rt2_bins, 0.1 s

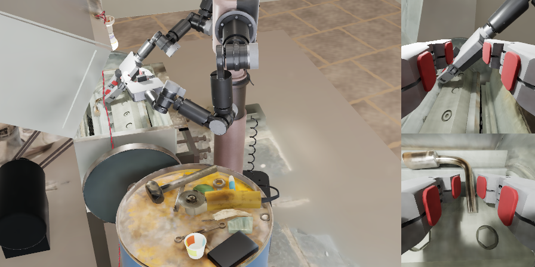R 623 -76 -9, 64 12 -76, 24 -97 4, 33. L 451 26 195, 40 -90 -17, -91 -41 0, 57. Base. Head 14 58. Camera 63 1994 1378, 3 -79 -61, -100 -4 0

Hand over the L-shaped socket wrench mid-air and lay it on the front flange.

0 128 128 128 128 128 128 178 128 128 128 128 128 128 119 128 128 128 128 128
